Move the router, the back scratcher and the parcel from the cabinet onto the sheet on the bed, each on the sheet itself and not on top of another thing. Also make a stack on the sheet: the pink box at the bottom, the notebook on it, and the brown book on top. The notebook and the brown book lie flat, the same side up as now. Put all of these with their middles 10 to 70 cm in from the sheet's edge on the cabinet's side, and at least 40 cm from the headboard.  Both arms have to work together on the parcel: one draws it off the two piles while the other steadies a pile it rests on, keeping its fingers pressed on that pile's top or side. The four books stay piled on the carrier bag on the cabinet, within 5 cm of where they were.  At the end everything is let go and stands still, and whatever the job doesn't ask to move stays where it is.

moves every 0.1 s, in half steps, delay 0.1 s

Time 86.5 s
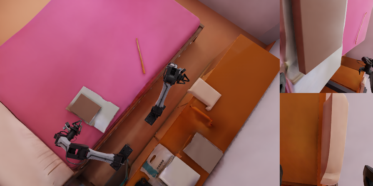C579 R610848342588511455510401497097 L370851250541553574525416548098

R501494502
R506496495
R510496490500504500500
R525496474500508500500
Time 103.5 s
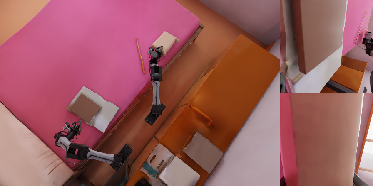C579 R557867438548523585506403523048 L370851250541553574525416548098

R393520531509442508490
R395518530508442506490
R395516530508442506490
R395518530508442506490
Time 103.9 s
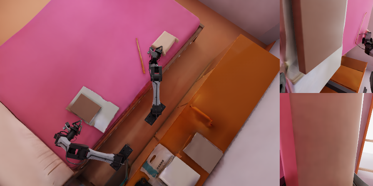C579 R556868438548522585506403522048 L370851250541553574525416548098

R395516530508442506490
R396516528508442506490
R398514527506442508490
R399510529504444507490
R404506528502444509490
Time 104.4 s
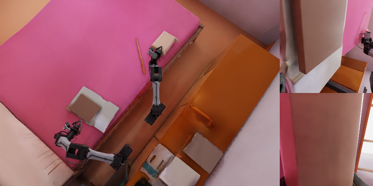C579 R556869438547519586505402519048 L370851250541553574525416548098

R409504528501448507490
R421504524499452508490
R438504520499460508490
R456504516499466508490
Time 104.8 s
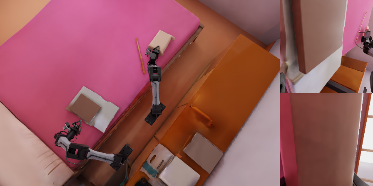C579 R548869440537519591503402519048 L370851250541553574525416548098

R469504513498472507490
R472504510499476506490
R476504509499480506490
R481504508498482504490
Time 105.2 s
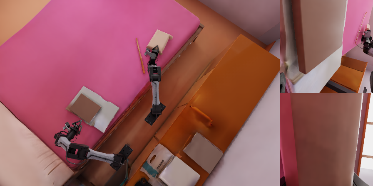C579 R546869441531519593504402519048 L370851250541553574525416548098

R484504506498486504490
R485502504498490501490
R487502503498492501490
R488502502
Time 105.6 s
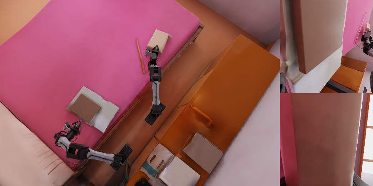C579 R545869442526519595505402519048 L370851250541553574525416548098

R490502500
R493502501
R494502499
R494502499
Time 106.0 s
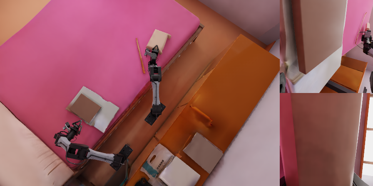C579 R544869442525520595505402519048 L370851250541553574525416548098

R496502498
R497502500
R497502500
R497502500
R497502500
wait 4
R498504501493500501540
R499506506488500502540
R503510510475502505540
R530508514465512505513
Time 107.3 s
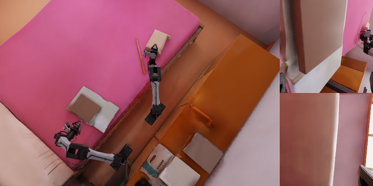C579 R539870443518523596504403523087 L370851250541553574525416548098

R550518516457516507508
R557522515450520508500
R561524504455520506500
R563526492460522505500
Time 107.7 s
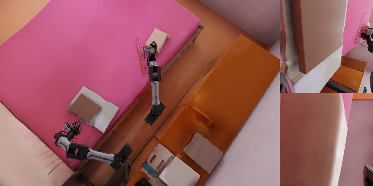C579 R536871447513539591506408539097 L370851250541553574525416548098

R562524472473522502500
R562522459479524499500
R561520445485524497500
R562520436489526496500
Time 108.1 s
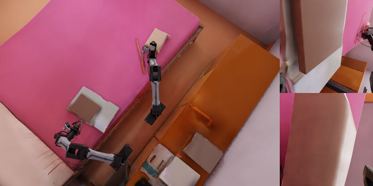C579 R535872446510549587509413548098 L370851250541553574525416548098

R557518434492526494500
R556516436494526492500
R556506436494526492500
R555496434496526493500
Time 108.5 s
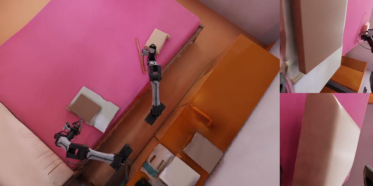C579 R532872437509552585509414551098 L370851250541553574525416548098

R557472437496528493500
R559448446499528493500
R562414465504528492500
R564388483508528491500
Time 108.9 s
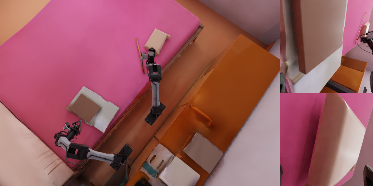C579 R531868427508556583508417555098 L370851250541553574525416548098

R566400495508530491500
R569428492504530492500
R570478484496530493500
R571516476489530493500
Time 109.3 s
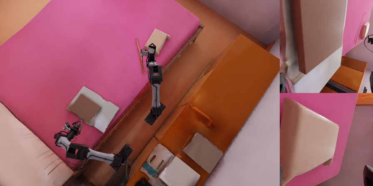C579 R530850430508549587509413548098 L370851250541553574525416548098

R571528476488528492500
R570524478491528492500
R570520478494528492500
R570518481494528492500
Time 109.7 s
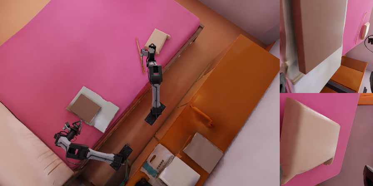C579 R530851429508551586509414550098 L370851250541553574525416548098

R564514483494526492500
R552506491498522494500
R545502494499518493500
R530500496501514494500
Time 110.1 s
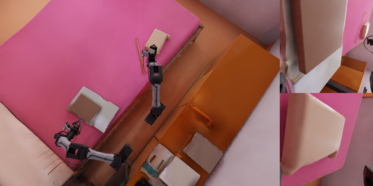C579 R535853427515553584511415551098 L370851250541553574525416548098

R516500497500508497500
hold
hold
R496500501
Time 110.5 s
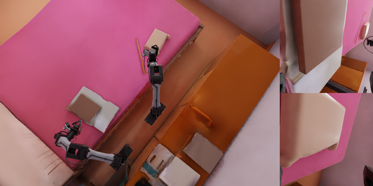C579 R538853426521552583512415551098 L370851250541553574525416548098

R496500501
R496500501
R496500501
R496500501
hold
L504498505
L514492517498504501500
L530484533494510502500
L549468553490516503500
L571450574485522507500
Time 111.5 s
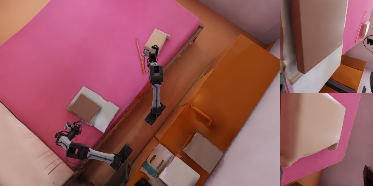C579 R538853426521552583512415551098 L374853253545554571524416549098

L588430585480528511500
L605420590479530515500
L621418587476532518500
L645420578471532519500
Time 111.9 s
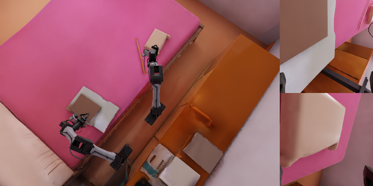C579 R538853426521552583512415551098 L393843268555561556536421550098

L661422567471534524500
L678422553470534527500
L685420536474532532500
L689422515477530535500
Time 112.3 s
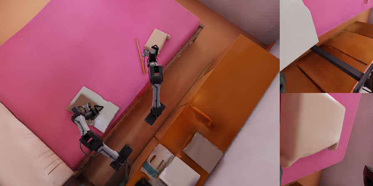C579 R538853426521552583512415551098 L425830279560573532556433548098

L690424494481528539500
L683428474485526541500
L675434454492524543500
L662440436497522544500
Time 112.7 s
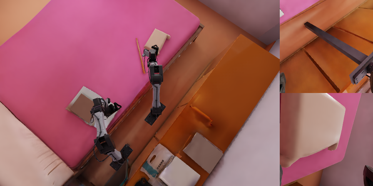C579 R538853426521552583512415551098 L457820277553583514574446540098

L647446420503518542500
L628450413510516541500
L610454407515512537500
L590460405520510533500
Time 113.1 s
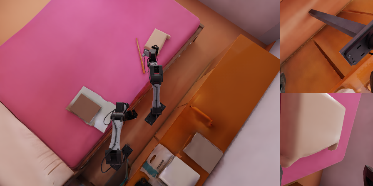C579 R538853426521552583512415551098 L487811261540592505589460523098

L571466407523506528500
L554472411528504524500
L540476420528502518500
L530478429530502514500
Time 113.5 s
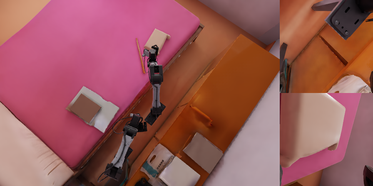C579 R538853426521552583512415551098 L503806238529595508595471506098

L520482442529500510500
L513486453528498506500
L508488465525496502500
L505488478524494501500
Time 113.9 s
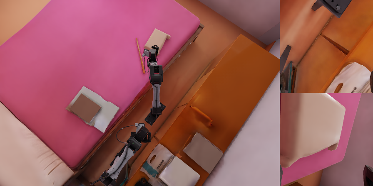C579 R538853426521552583512415551098 L507804225526595515597474497098

L504488492521492501500
L501490504518492500500
L499490514514492499500
L500492518514492499500
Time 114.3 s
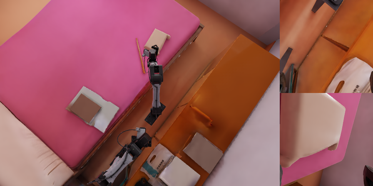C579 R538853426521552583512415551098 L507804221525595518597475495098

L500492518512492498500
L500492518512492498500
L501490517512494498500
L500492516512496498500
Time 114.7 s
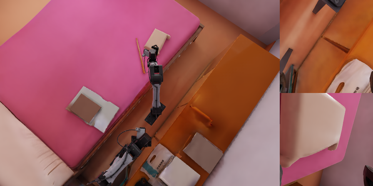C579 R538853426521552583512415551098 L507804222525595520597475497098

L500494510509498498500
L501498507
L503498503
hold
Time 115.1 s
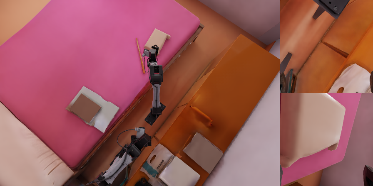C579 R538853426521552583512415551098 L507803224526593525597474497098

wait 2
L506500501
L517500504496500495500
L539502512495502488500
L563500520495502481500
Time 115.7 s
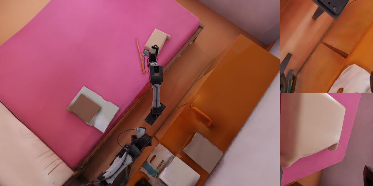C579 R538853426521552583512415551098 L508804224526593525597474497098

L593496527493504472500
L618490533492506462500
L640484538492510455500
L657482539491512448500
